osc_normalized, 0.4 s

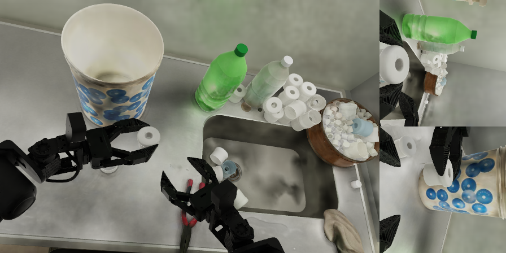R 378 -130 277, 73 54 -42, 59 -81 -3, 77. L 431 -61 318, 42 -90 -13, -88 -43 18, 58. Camera 163 -4 984, 42 -20 -89, 6 -97 25

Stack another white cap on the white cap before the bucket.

[-0.028, -0.625, -0.233, -0.395, 0.511, 0.070, -0.65, -0.178, 0.361, -0.257, 0.100, -0.180, -0.358, 0.07]
